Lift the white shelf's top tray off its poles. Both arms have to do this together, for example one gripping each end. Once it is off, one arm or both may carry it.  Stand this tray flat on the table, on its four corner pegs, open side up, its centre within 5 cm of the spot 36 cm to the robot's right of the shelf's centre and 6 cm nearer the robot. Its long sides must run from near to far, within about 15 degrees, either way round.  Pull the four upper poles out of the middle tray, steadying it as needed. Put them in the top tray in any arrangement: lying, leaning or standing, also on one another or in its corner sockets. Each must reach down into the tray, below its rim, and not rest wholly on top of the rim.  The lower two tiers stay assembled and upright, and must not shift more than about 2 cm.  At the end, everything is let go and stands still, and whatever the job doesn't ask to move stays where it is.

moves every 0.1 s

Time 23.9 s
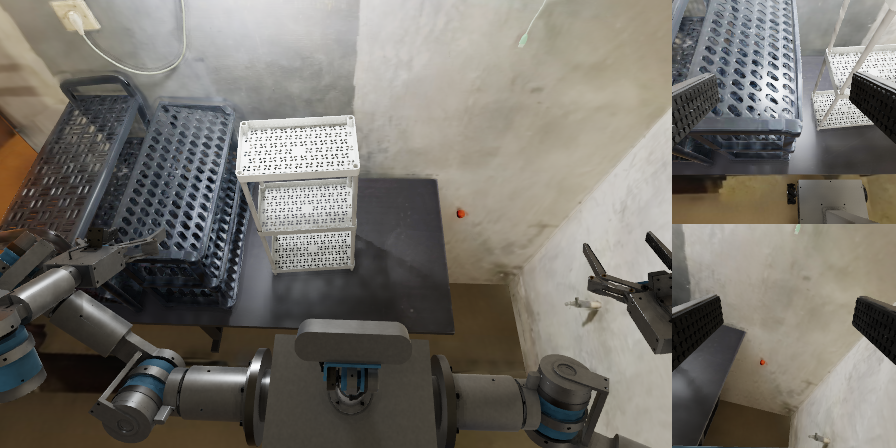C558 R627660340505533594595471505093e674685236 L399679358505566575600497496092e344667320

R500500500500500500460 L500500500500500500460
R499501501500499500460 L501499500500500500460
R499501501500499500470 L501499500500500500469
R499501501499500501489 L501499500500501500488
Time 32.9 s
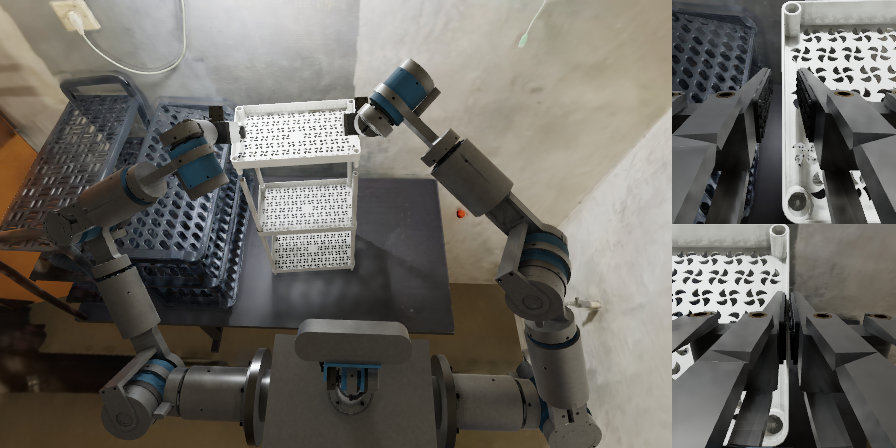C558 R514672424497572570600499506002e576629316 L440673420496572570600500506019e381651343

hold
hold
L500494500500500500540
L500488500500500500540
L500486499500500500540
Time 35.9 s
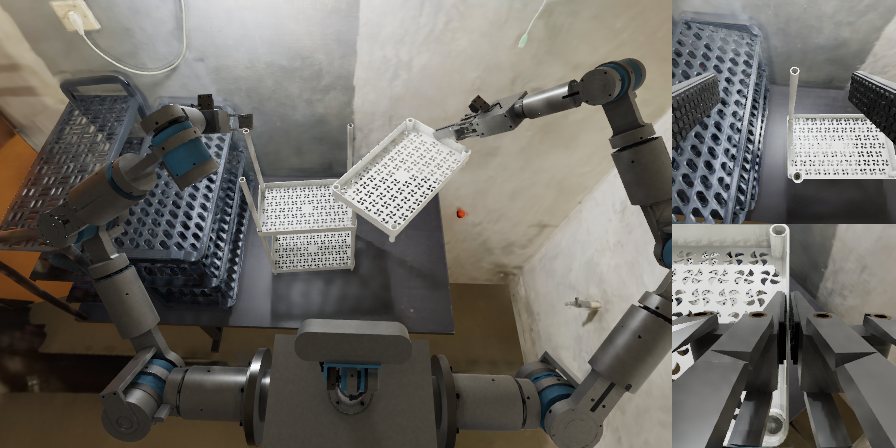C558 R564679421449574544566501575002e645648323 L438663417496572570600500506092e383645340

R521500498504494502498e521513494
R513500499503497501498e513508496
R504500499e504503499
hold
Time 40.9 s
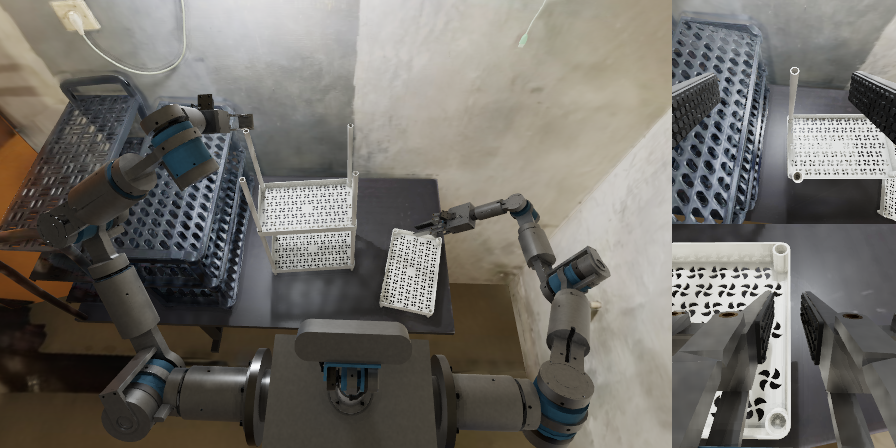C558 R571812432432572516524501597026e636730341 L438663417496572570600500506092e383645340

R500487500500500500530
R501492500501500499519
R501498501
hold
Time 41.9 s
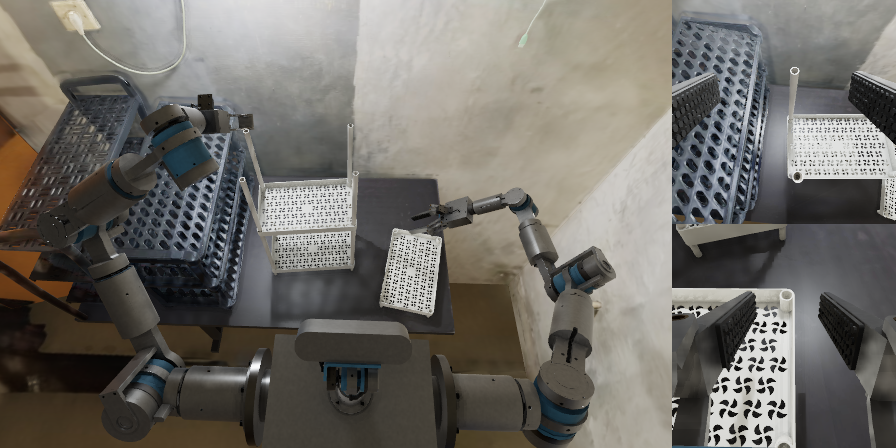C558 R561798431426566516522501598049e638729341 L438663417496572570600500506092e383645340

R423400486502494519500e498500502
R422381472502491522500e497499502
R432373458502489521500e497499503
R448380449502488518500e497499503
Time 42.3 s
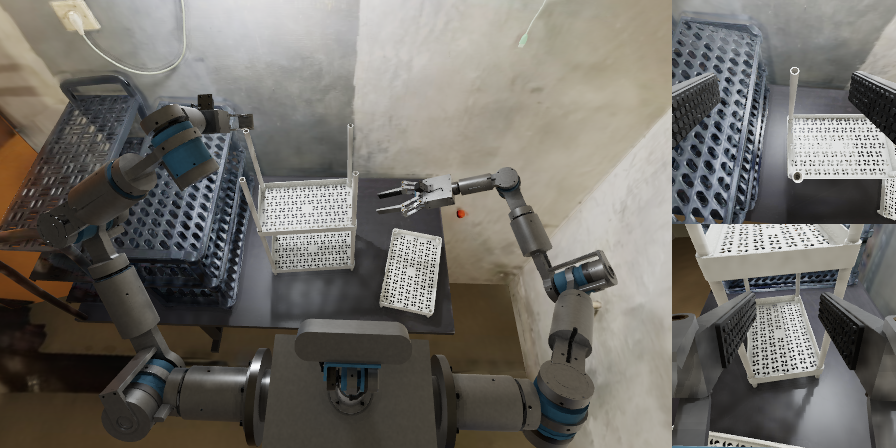C558 R529747419408540506508503600049e636729342 L438663417496572570600500506092e383645340

R463397446503488515500e497499503
R478424453503491510500e499500501
R490457470502494505500e500500500
R497485489501498502500e500500500
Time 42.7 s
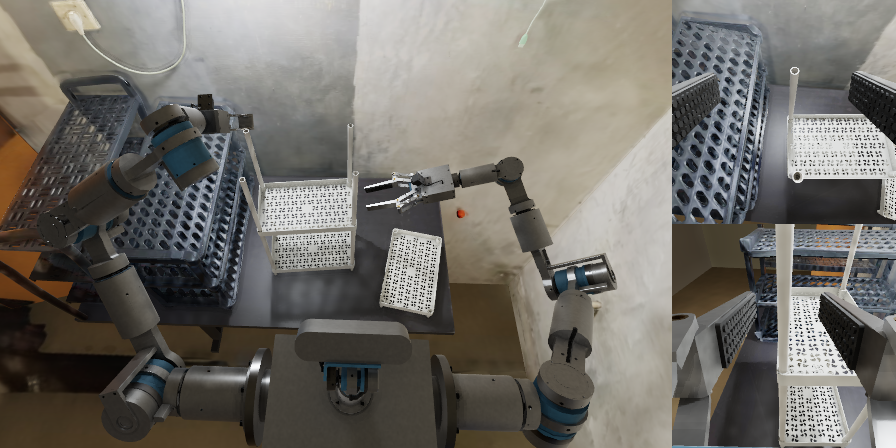C558 R520719403404528496496499600049e636728343 L438663417496572570600500506092e383645340

R499497498
hold
hold
hold
R496501499
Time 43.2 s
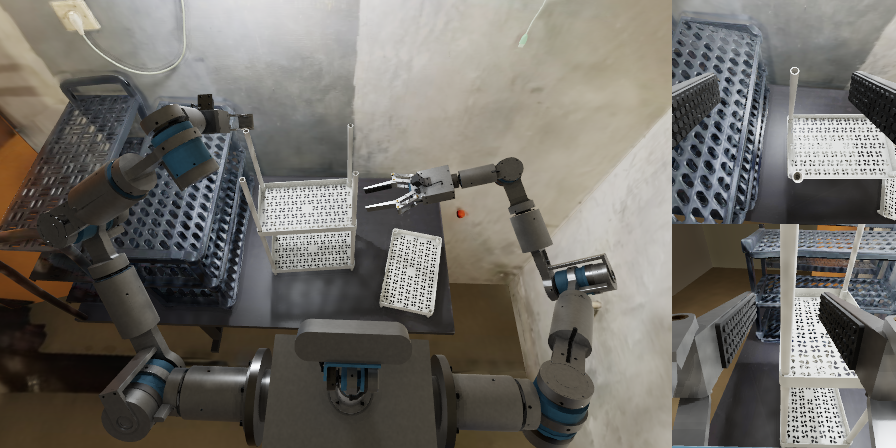C558 R520719402404528496496499600049e636729343 L438663417496572570600500506092e383645340

R491501499
R489501500499500500481
R488500499499500500481
R488500498500500500488
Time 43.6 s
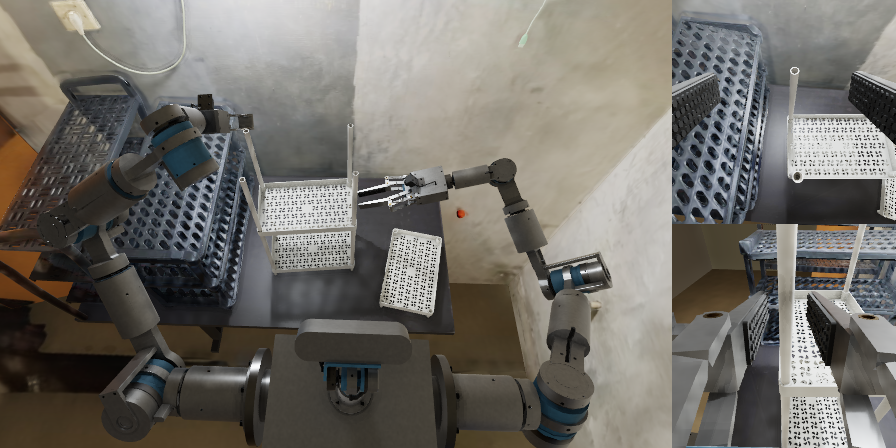C558 R515719402404527496496500600030e633729344 L438663417496572570600500506092e383645340

R488501499
R491500499
R494500500
R497500500500500500470
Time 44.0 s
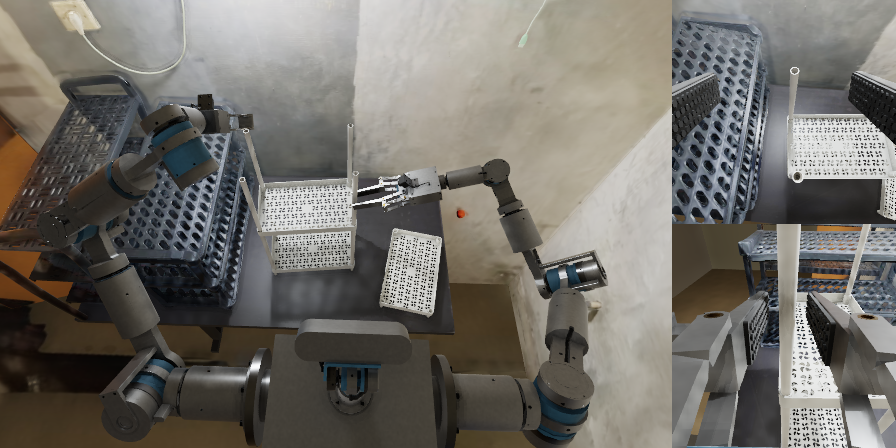C558 R512719402404527496496500600024e632729345 L438663417496572570600500506092e383645340

R499500499500500500470
R500500500500500500483
R500500500500500500487
R500500500500500500487
R500500500500500500487
R500494500
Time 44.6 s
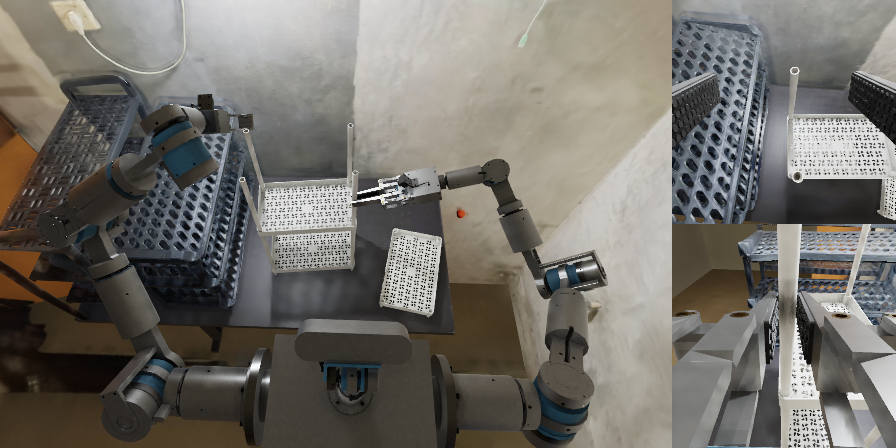C558 R512719402404527496496500600014e632729345 L438663417496572570600500506092e383645340

R500488500
R500486500
R500487500
R500486500
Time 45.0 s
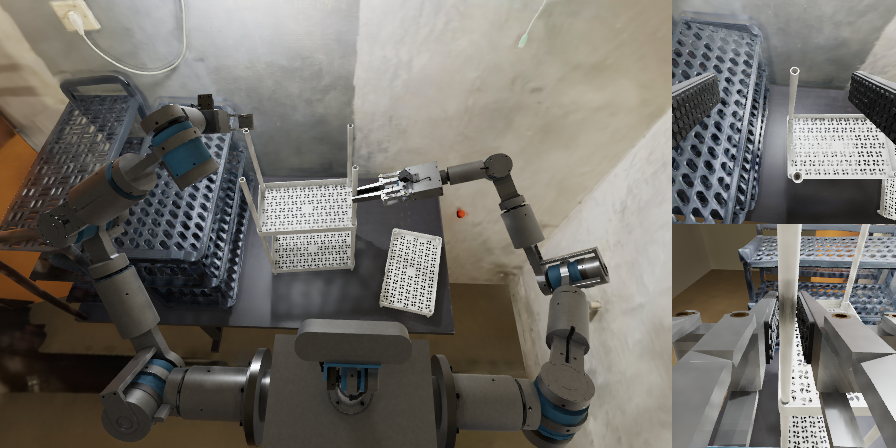C558 R512715402404527496496500600014e631727346 L438663417496572570600500506092e383645340

R500486500
R504489500
R509491500
R511492501
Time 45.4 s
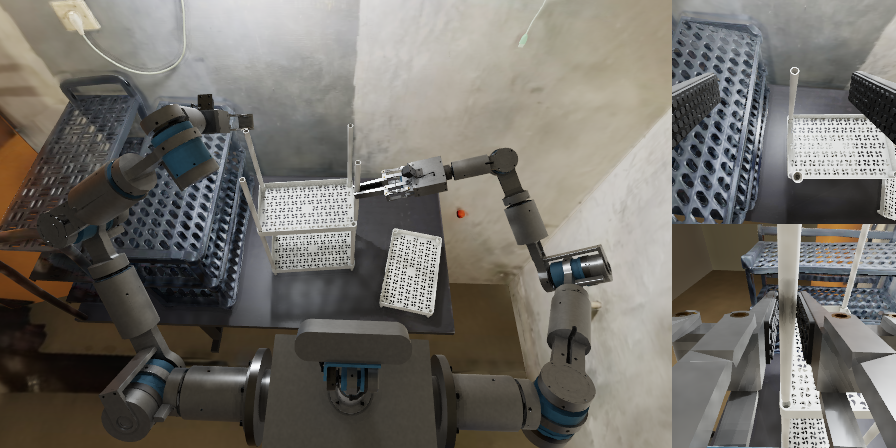C558 R513710402404527496496500600014e632724347 L438663417496572570600500506092e383645340

R510492501
R510492501
R511492500
R506496500
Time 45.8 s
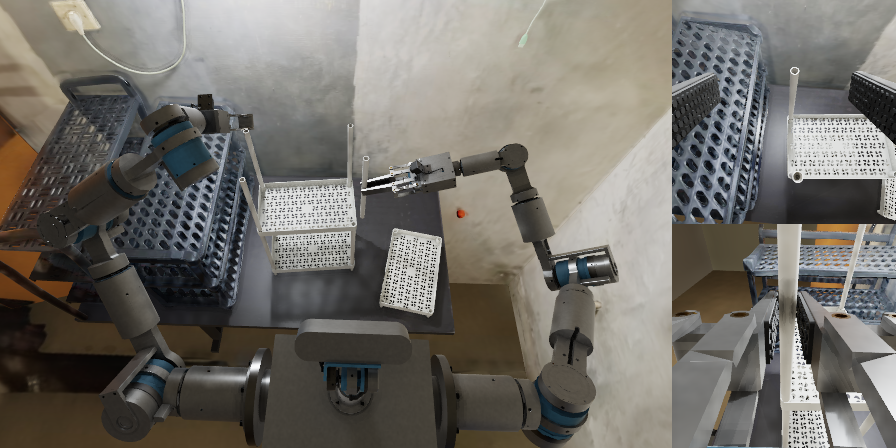C558 R518706402404527496496500600014e634722346 L438663417496572570600500506092e383645340

hold
hold
hold
R500503501499500499490e499500500
R501511505496502497490e497502500
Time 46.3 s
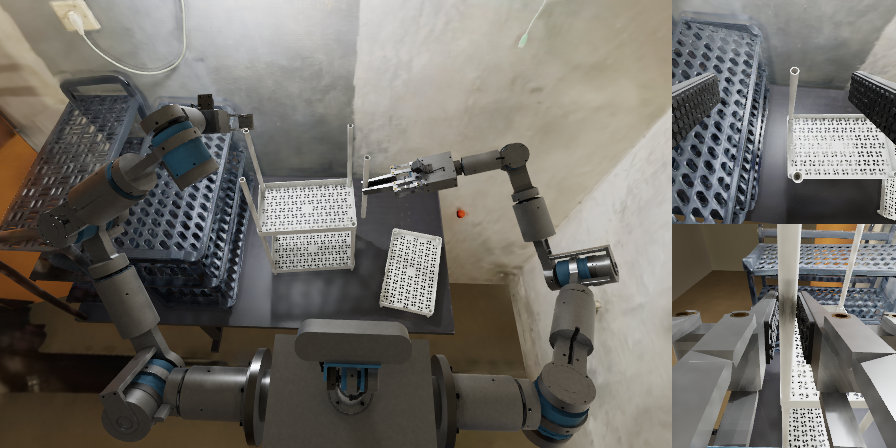C558 R519707403404528497497502600014e634722347 L438663417496572570600500506092e383645340

R501522509492504495490e496505500
R502532513488506493490e494507500
R504543516485509490490e491510500
R507551517482511488490e490511500
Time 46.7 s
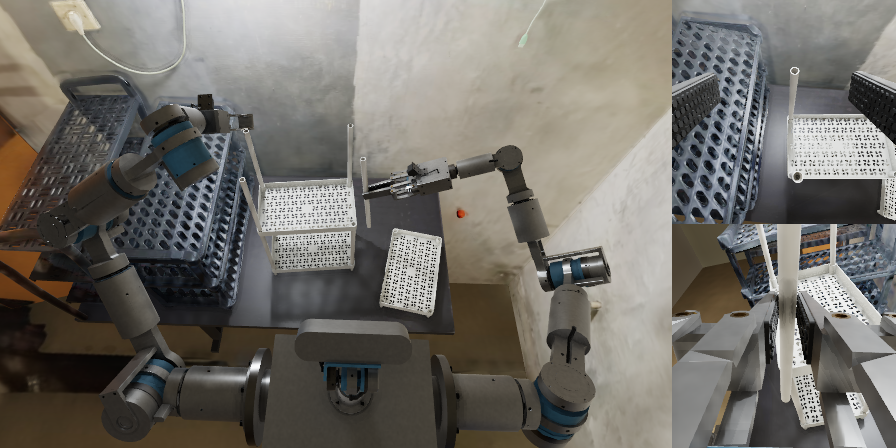C558 R520722409408539500510522597014e631725347 L438663417496572570600500506092e383645340

R509558517479512487490e488512500
R512565516477514486490e487513500
R515568514475516485490e486515499
R518571510474518484490e485515498
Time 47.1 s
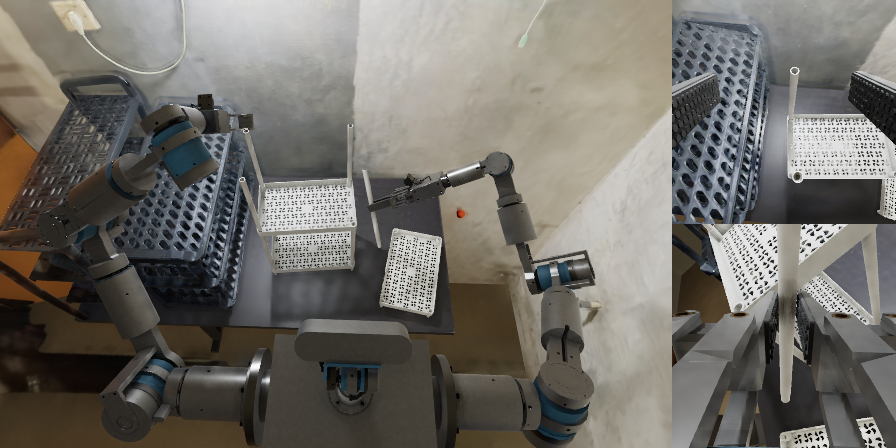C558 R527751415418558502539552576014e625730347 L438663417496572570600500506092e383645340

R521573505474519484490e486516497
R524572501474520484490e486515497
R525570496474521483490e485514497
R526566490475520483490e485513497
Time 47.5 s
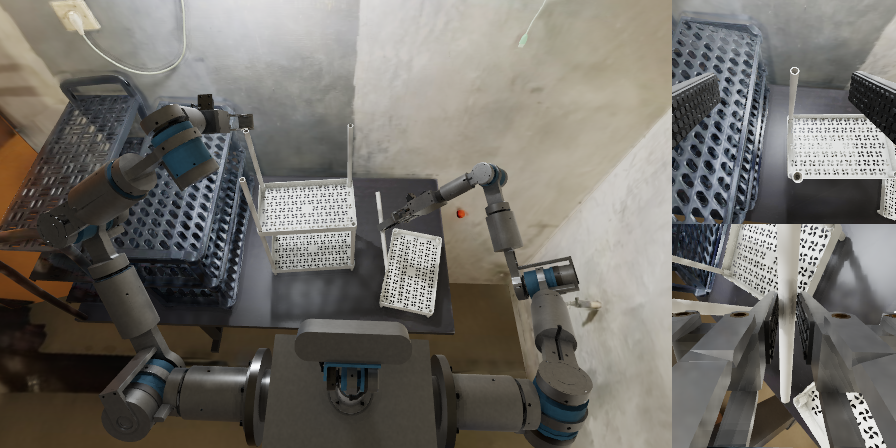C558 R537782414434575498571562534014e619737346 L438663417496572570600500506092e383645340

R526560486477519484490e486512496
R524553483479518485490e487512496
R522546482482516486490e488510496
R520538482485514488490e490509496
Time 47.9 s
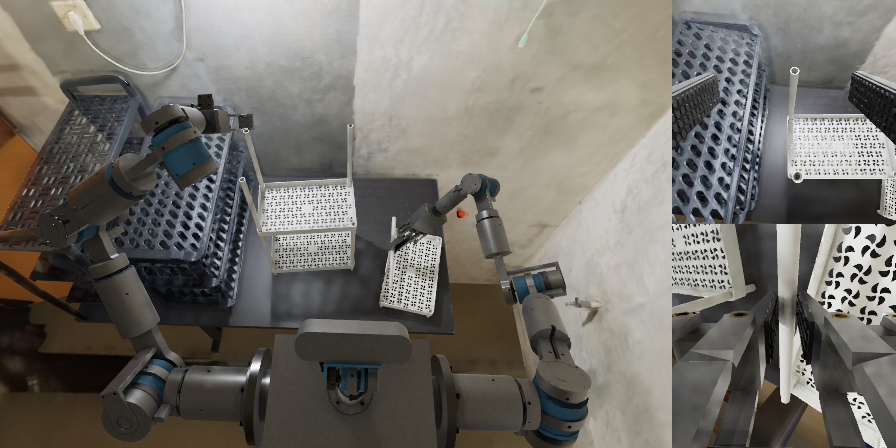C558 R548804407449586488586550494014e613741345 L438663417496572570600500506092e383645340

R517530484488511490490e492507497
R512521487491508493490e493504499
R507511493495505496490e496502499
R502504498e498500500
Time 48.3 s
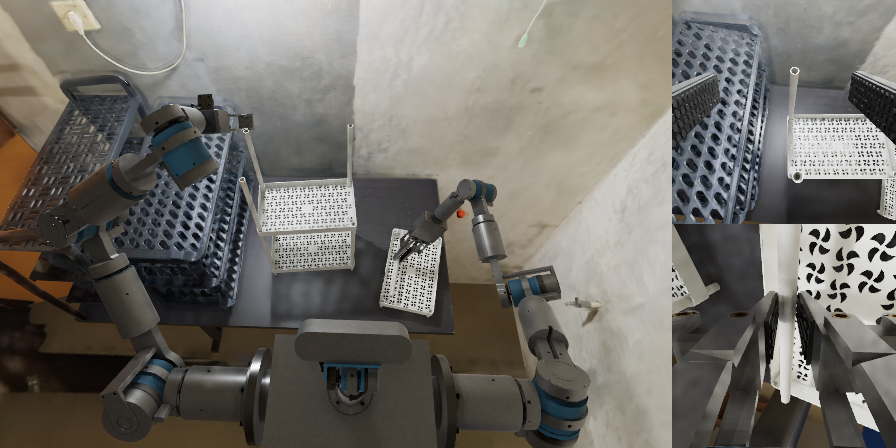C558 R552811402455588483589541479014e611744344 L438663417496572570600500506092e383645340

hold
hold
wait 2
R500505499
R500510499
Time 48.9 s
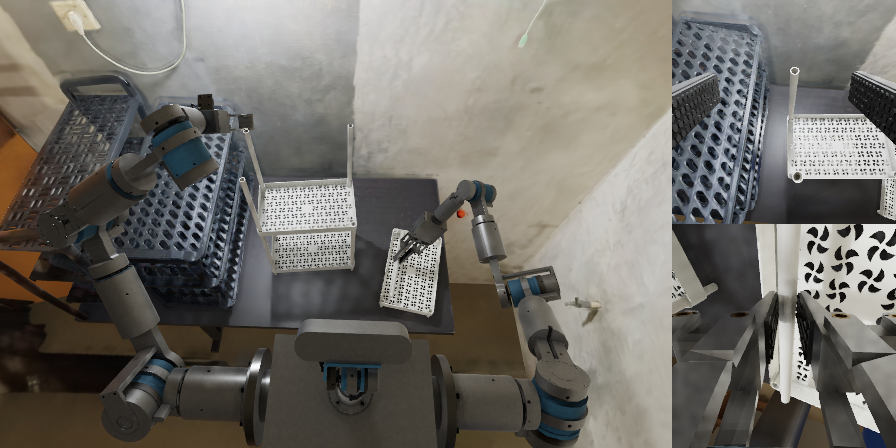C558 R552812402455588483589541478014e611744344 L438663417496572570600500506092e383645340

R500512499499499499490
R499511499
R499506499
R500504500
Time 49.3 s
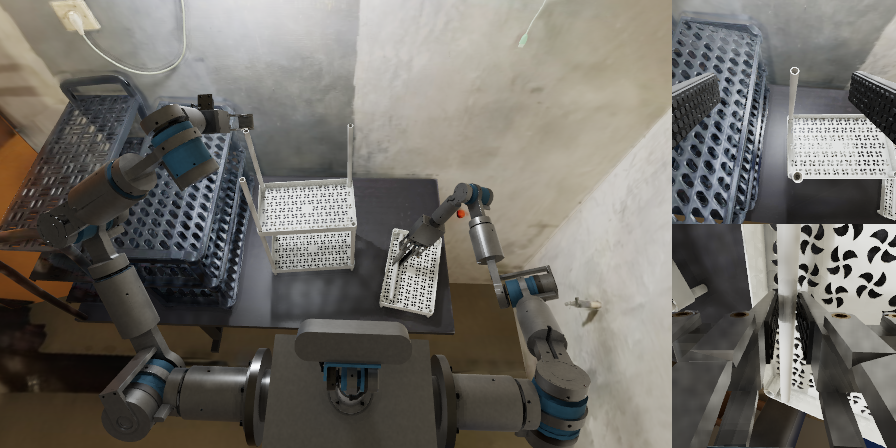C558 R552817401456588482589540479014e610744344 L438663417496572570600500506092e383645340

R500505500
R500503500500500500514
R500500500500500500511
R500499500500500500509
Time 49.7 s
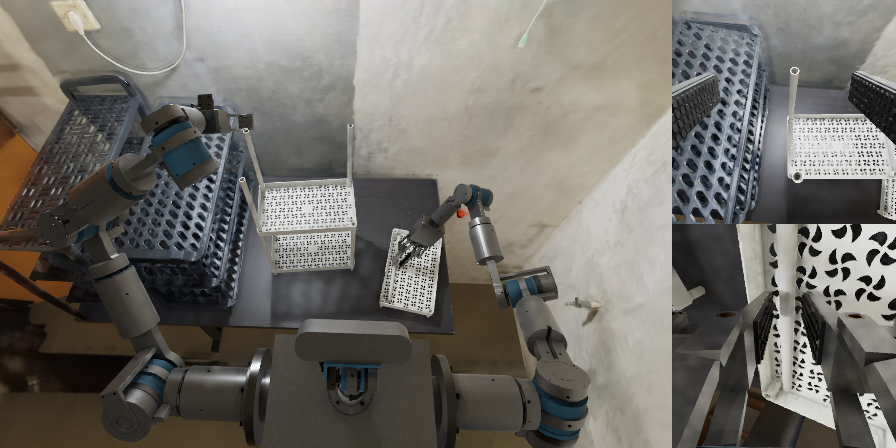C558 R552818402456588482589540479023e610744343 L438663417496572570600500506092e383645340

hold
hold
hold
R500494500
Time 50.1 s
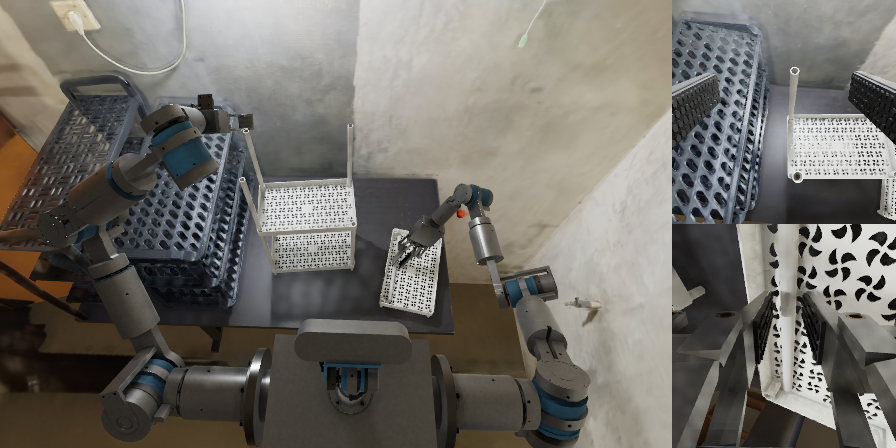C558 R552817401456588482589540479023e610744344 L438663417496572570600500506092e383645340

R500489500
R500487500
R500486501
R500486501500500500528
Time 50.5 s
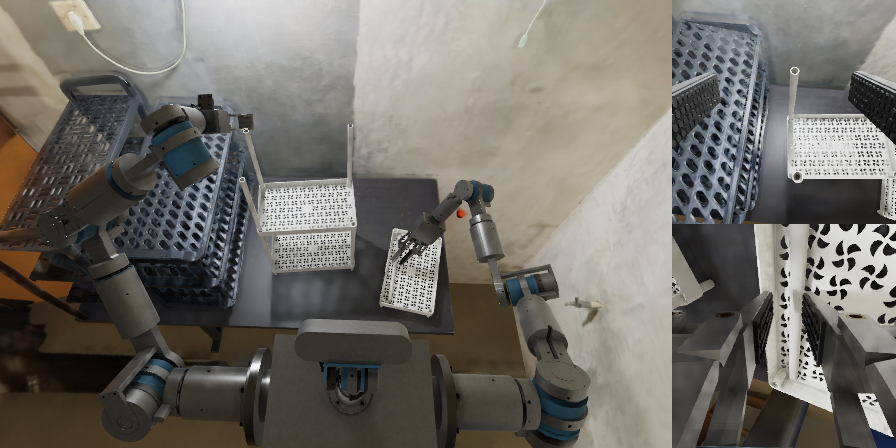C558 R551812401456588481589540479028e610743344 L438663417496572570600500506092e383645340

R500486500500500500528
R500492500500500500518
hold
hold
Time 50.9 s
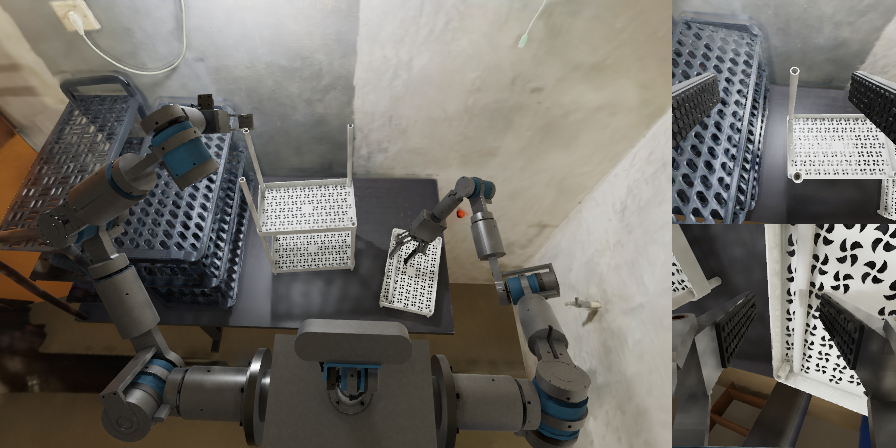C558 R551809401456588481589540479050e610742345 L438663417496572570600500506092e383645340

hold
R498497506503499502500e502502499
R492489523512496505500e506501499
R484475543523492507500e510500499
R476458558532488510500e513498499
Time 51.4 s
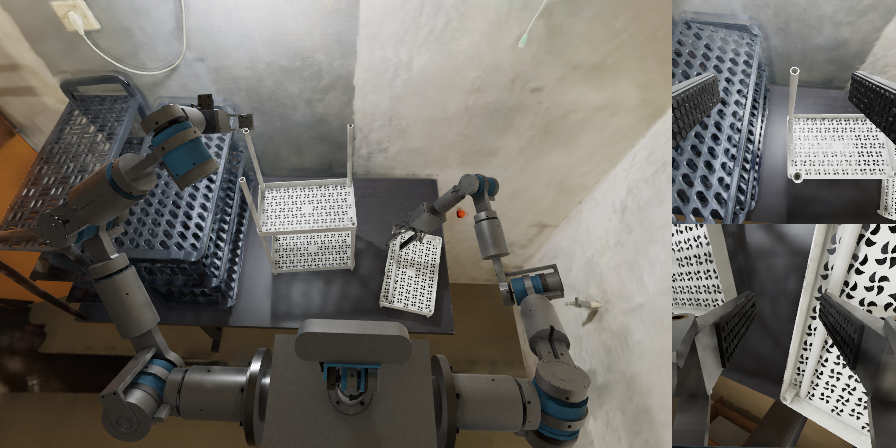C558 R546801415450587500587550499050e613742344 L438663417496572570600500506092e383645340

R469439564540484511500e516497499
R465421560544483511500e519497498
R462406550546483510500e519497497
R462397533546483509500e520497497
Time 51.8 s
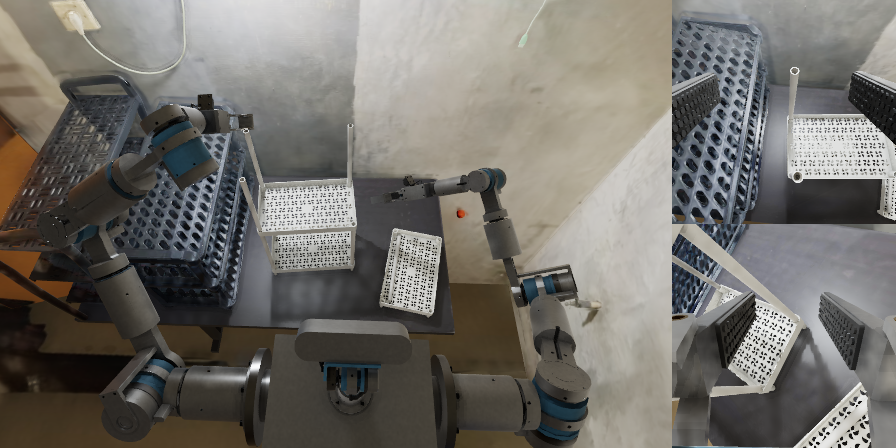C558 R532764440435565538573541555050e621741343 L438663417496572570600500506092e383645340

R463396515544484508500e519497496
R466401500539486508500e517497496
R474417490532489506500e515497497
R482437487524493505500e511498497
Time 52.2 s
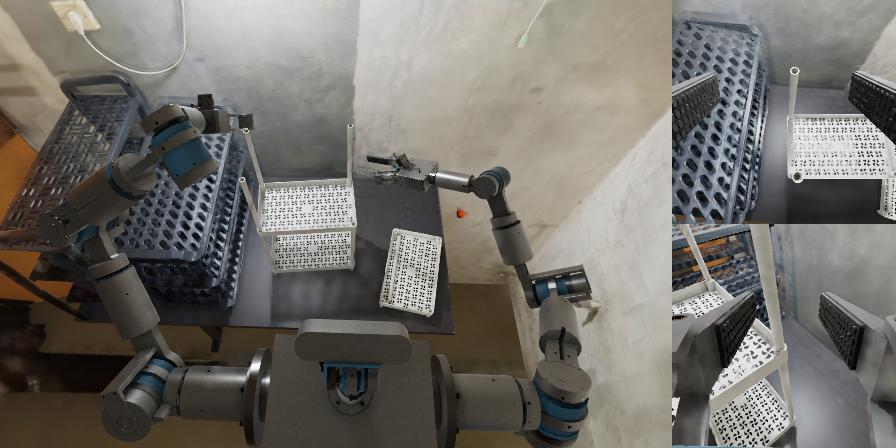C558 R519728441422536552558509581050e627739342 L438663417496572570600500506092e383645340

R490465490514496503500e507499498
R497488496505499501500e503499499
R499498499
hold
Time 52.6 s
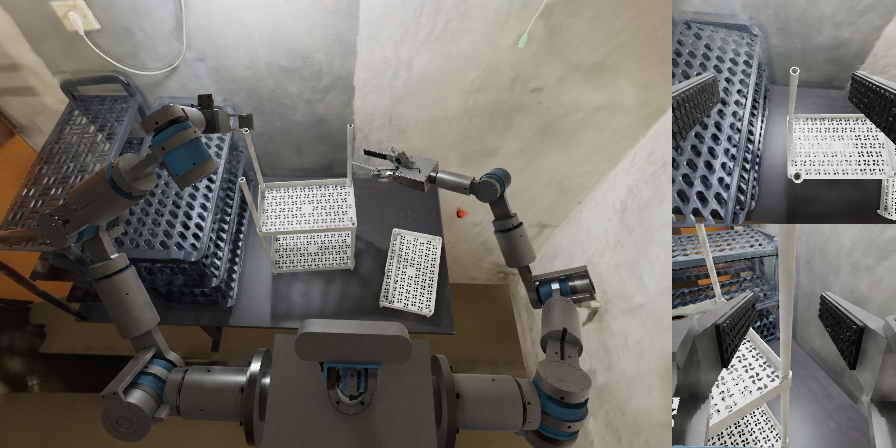C558 R517718438420528553555500583050e629739341 L438663417496572570600500506092e383645340

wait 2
R495502502
R491503504
R490502505500499499482
R489500506500499499482
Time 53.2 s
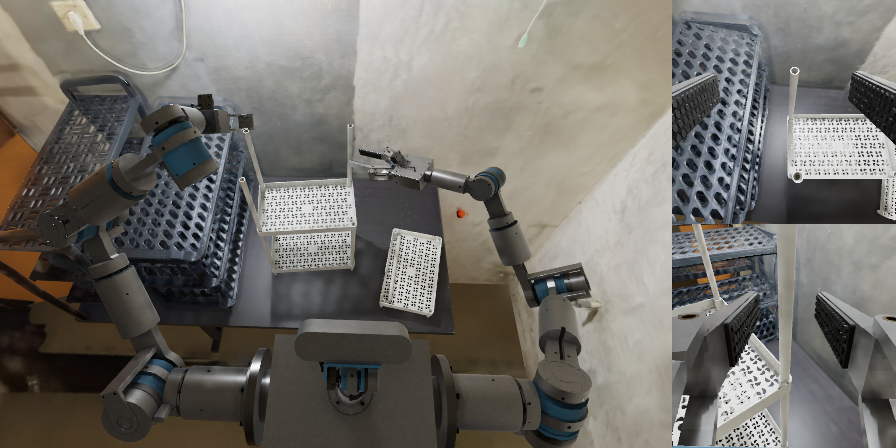C558 R514719440420528553555500584038e626739342 L438663417496572570600500506092e383645340

R489499506500500500488
R489500506
R492500504
R495499502
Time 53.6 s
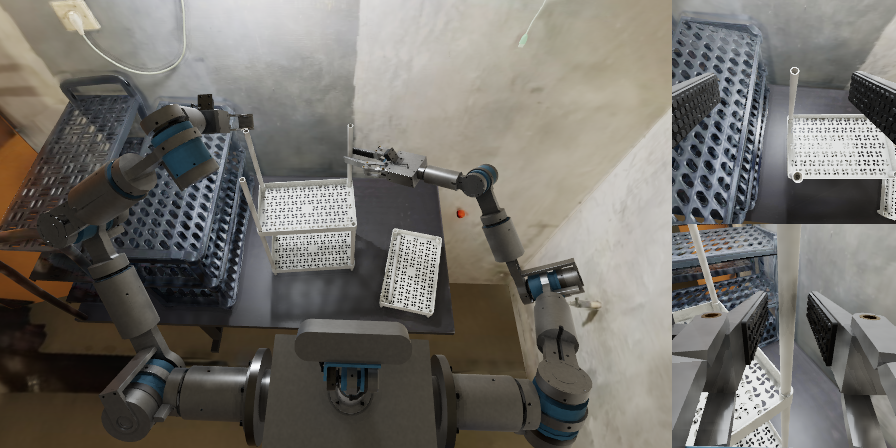C558 R510719442420529553555500584031e622738344 L438663417496572570600500506092e383645340

R498500501500500500469
R499500501500500500469
R500500500500500500482
R500500500500500500488
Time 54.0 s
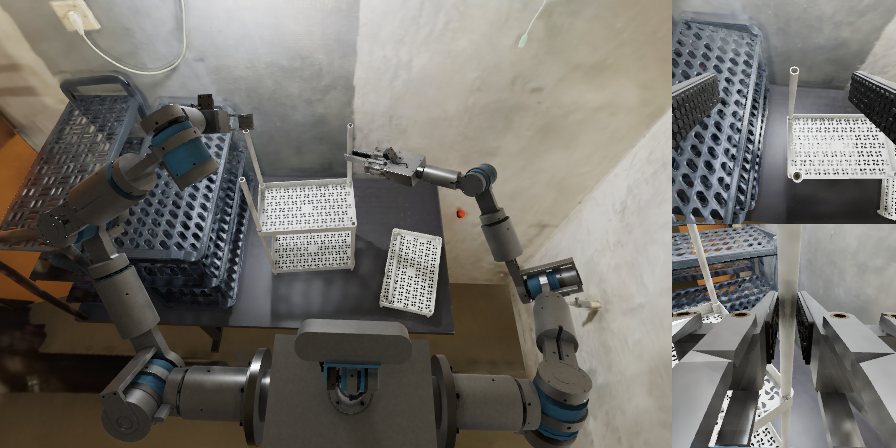C558 R509719443420529553555500584013e622738344 L438663417496572570600500506092e383645340

R500500500500500500488
R500500500500500500487
R500494500
R500488500
R500486500
R500486500
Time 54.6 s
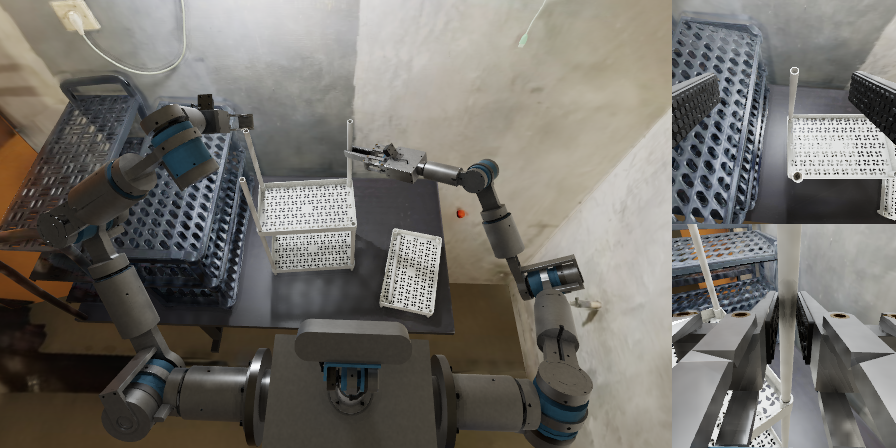C558 R509715442420529553555500584013e622735346 L438663417496572570600500506092e383645340

R500486500
R500486500
R504489501
R508492501
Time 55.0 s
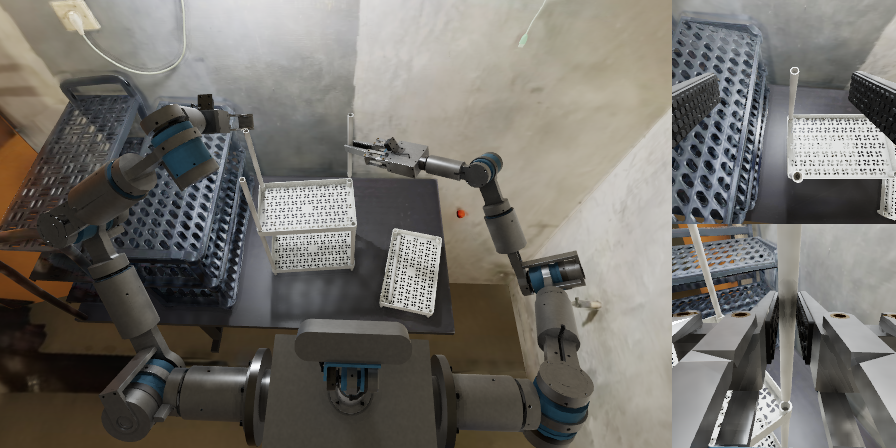C558 R510710442420529553555500584013e622732347 L438663417496572570600500506092e383645340

R509493501
R510493501
R509493500
R509493501
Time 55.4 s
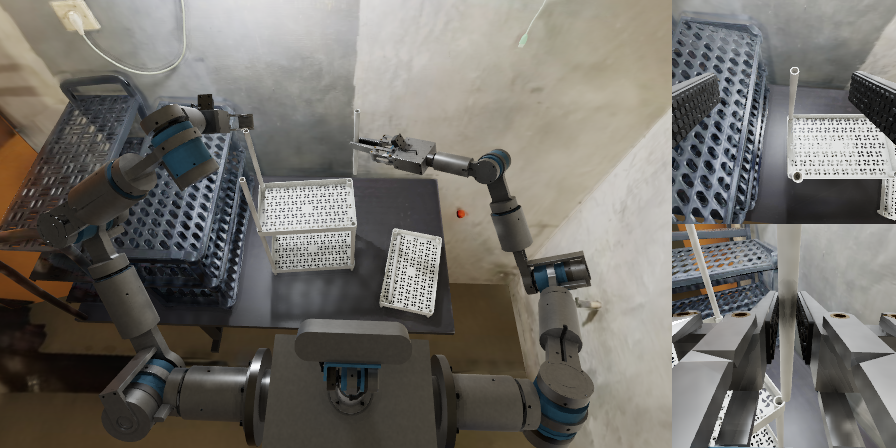C558 R514707443420529553555500584013e624730348 L438663417496572570600500506092e383645340

R505496501
R501499500
hold
hold
R503509503497501500490e499502499
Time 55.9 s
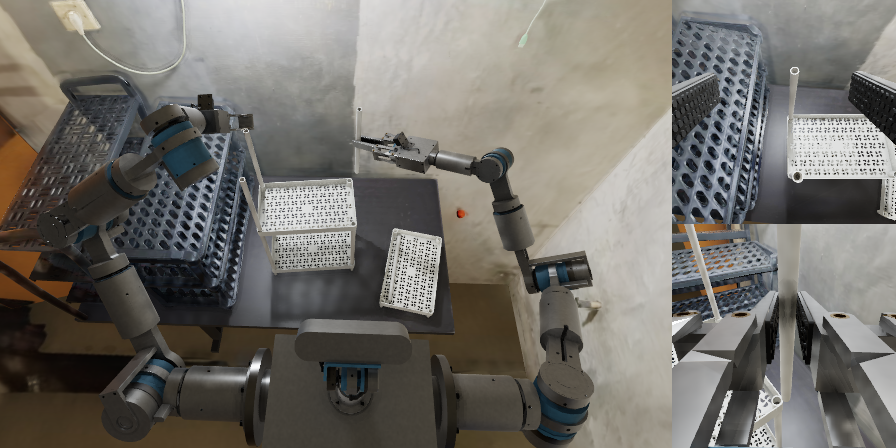C558 R515706443420528553555500584013e624730348 L438663417496572570600500506092e383645340

R512536509488504498490e497505499
R523571512476508496490e494509498
R534601508465512494490e491513497
R543621496457516492490e488515496
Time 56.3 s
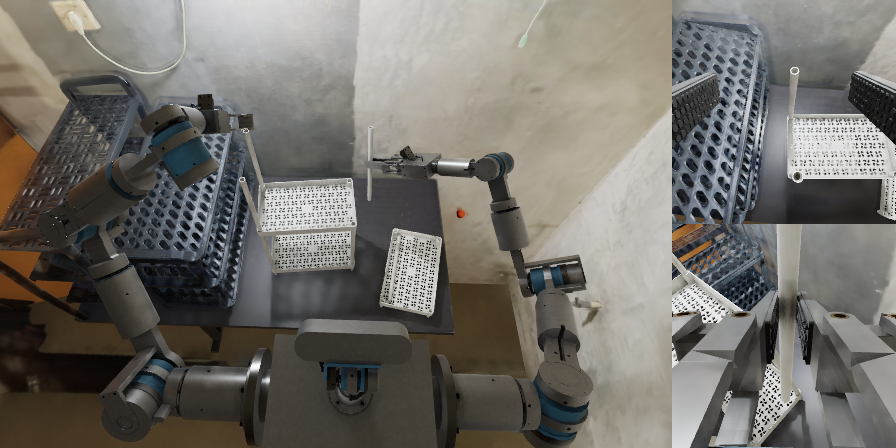C558 R528741446430554546568530567013e621734347 L438663417496572570600500506092e383645340

R549630476452518491490e487517495
R551628454450519490490e487518494
R550617436450519488490e487517493
R543595425454517488490e487516493
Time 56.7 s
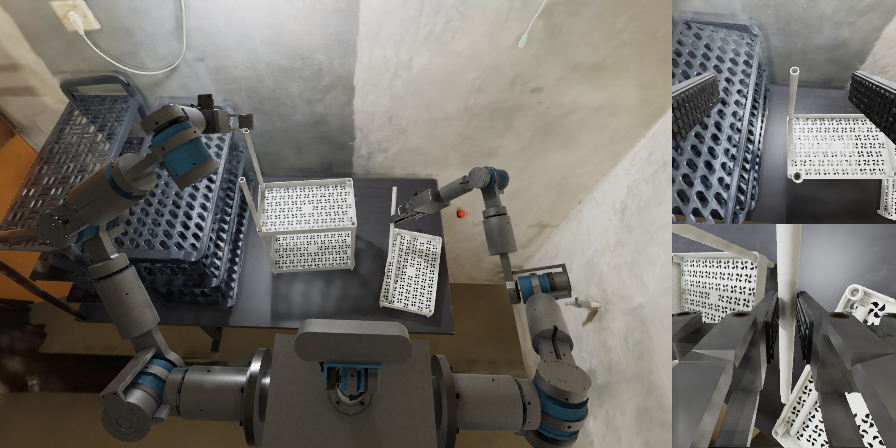C558 R549794423448585509585551510013e616741345 L438663417496572570600500506092e383645340

R536572426461515489490e490515493
R526547439470511491490e493511494
R514525462482506495490e496506497
R505508486494502498490e499503498
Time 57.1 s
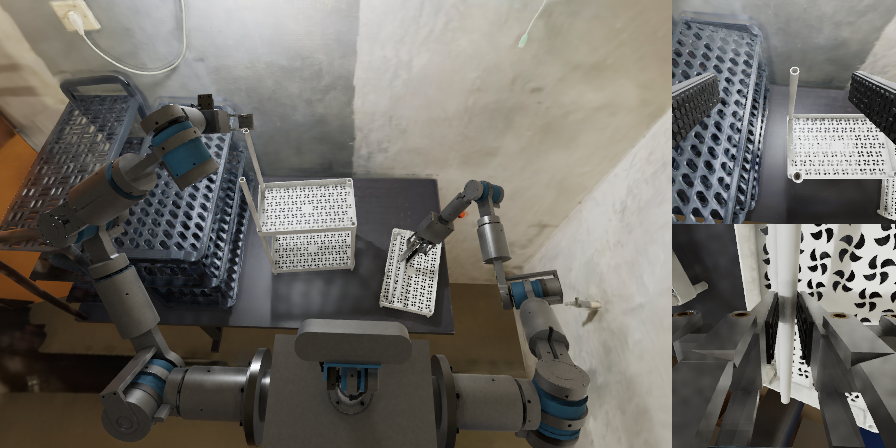C558 R557812401456588483589541479013e613745343 L438663417496572570600500506092e383645340

R501501497
hold
hold
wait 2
R500505500
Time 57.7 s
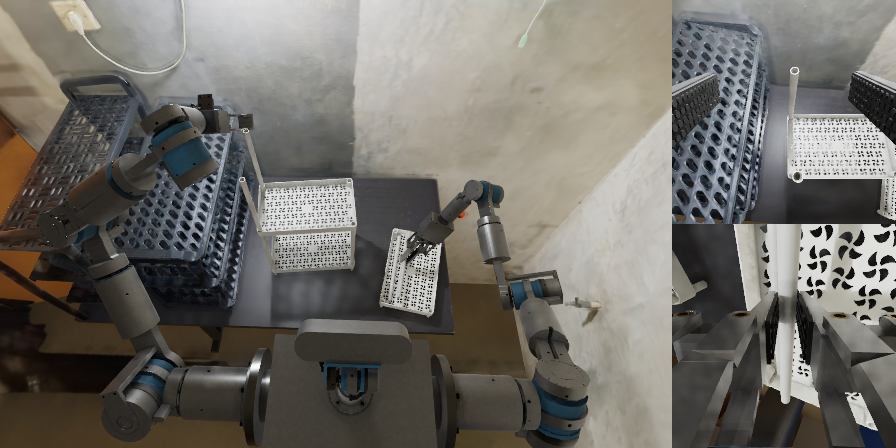C558 R557812401456588483589541479013e613745343 L438663417496572570600500506092e383645340

R500510500
R500512500
R500511500
R500506500
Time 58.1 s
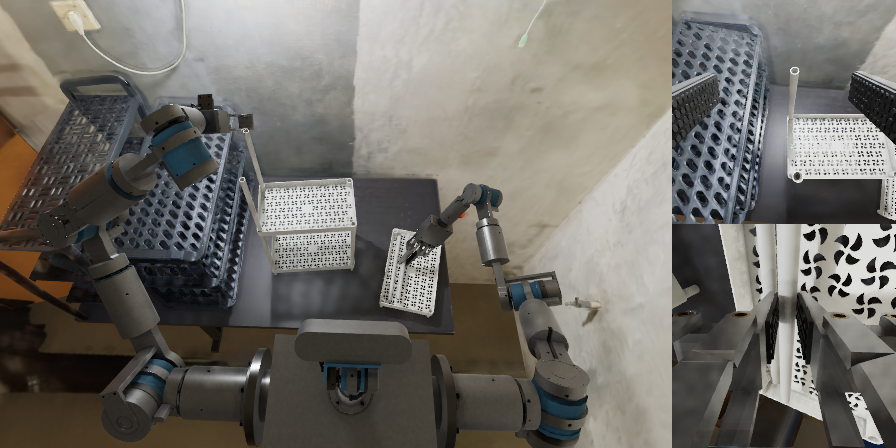C558 R557816401456588483589541479013e612746342 L438663417496572570600500506092e383645340

R500504500
R500504500
R500503500500501500514
R500501500500501500512
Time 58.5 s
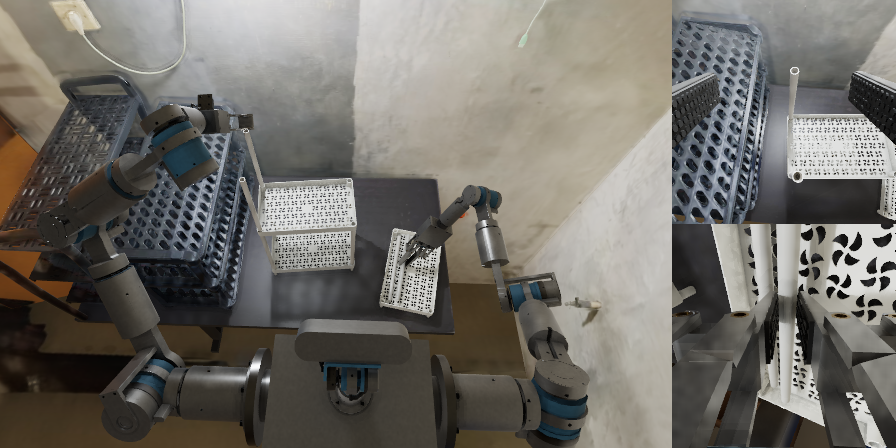C558 R557818401456588483589541478014e612747342 L438663417496572570600500506092e383645340

R500500500500500500510
hold
hold
hold
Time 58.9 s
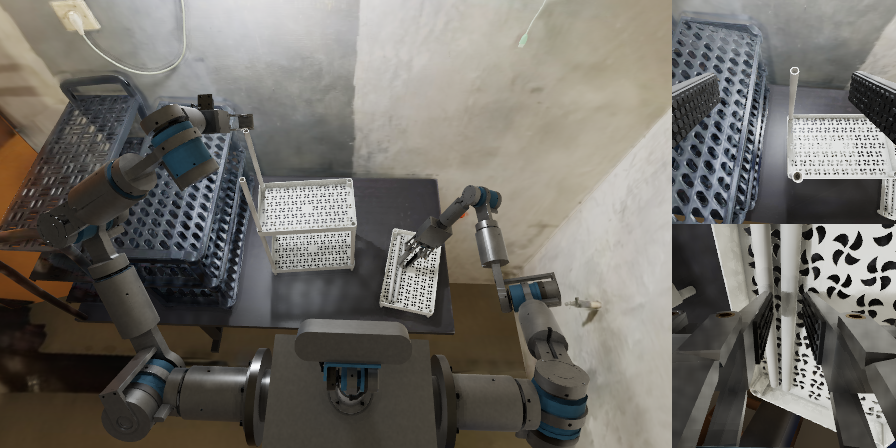C558 R557818401456588483589541478023e612747342 L438663417496572570600500506092e383645340

R500494500
R500488500
R500487500
R500487500
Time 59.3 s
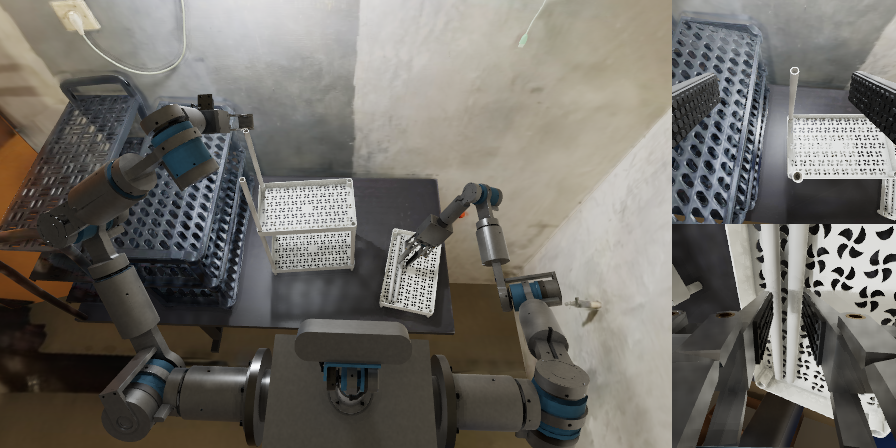C558 R557814401456588482589540478023e612746342 L438663417496572570600500506092e383645340

R500486500500500500528
R500486500500500500528
R500492500500500501518
hold
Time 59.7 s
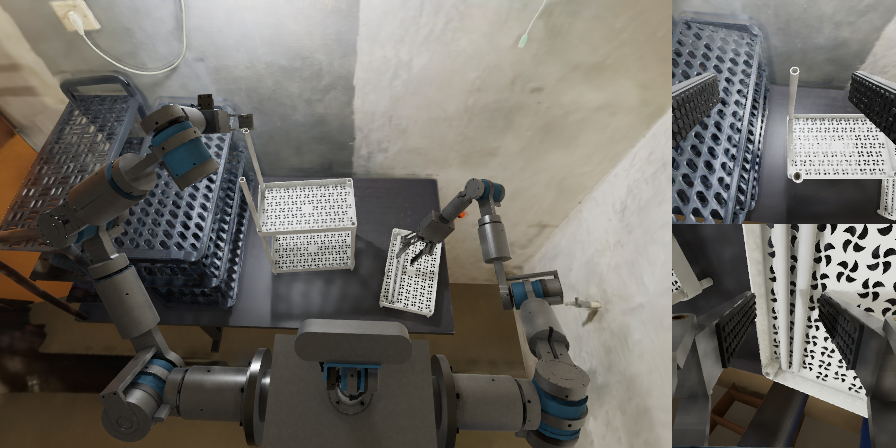C558 R557809401455588483589541478050e613745343 L438663417496572570600500506092e383645340

hold
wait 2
R495493509504498501500e500498502
R482471530516493506500e504495503
R465441549530488513500e510493503
